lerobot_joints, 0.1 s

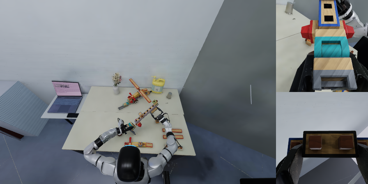R joints -71 -59 98 41 -75 62 -37, 420 -166 261, 69 66 30, -56 75 -35, 63. L joints -42 69 -40 -20 -93 14 -18, 298 23 194, 41 -91 -11, -81 -41 42, 31. Camera -57 -44 1066, 65 2 -76, 3 -100 -1
{"right_j1.pos": -70.9, "right_j2.pos": -59.5, "right_j3.pos": 98.4, "right_j4.pos": 40.8, "right_j5.pos": -75.2, "right_j6.pos": 61.7, "right_j7.pos": -37.0, "right_grip.pos": 77, "left_j1.pos": -41.7, "left_j2.pos": 68.5, "left_j3.pos": -40.5, "left_j4.pos": -20.2, "left_j5.pos": -93.1, "left_j6.pos": 13.5, "left_j7.pos": -17.6, "left_grip.pos": 38}

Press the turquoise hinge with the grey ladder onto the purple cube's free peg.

{"right_j1.pos": -70.7, "right_j2.pos": -59.2, "right_j3.pos": 98.3, "right_j4.pos": 41.1, "right_j5.pos": -75.0, "right_j6.pos": 61.6, "right_j7.pos": -37.5, "right_grip.pos": 28, "left_j1.pos": -41.7, "left_j2.pos": 68.5, "left_j3.pos": -40.5, "left_j4.pos": -20.2, "left_j5.pos": -93.1, "left_j6.pos": 13.5, "left_j7.pos": -17.6, "left_grip.pos": 0}
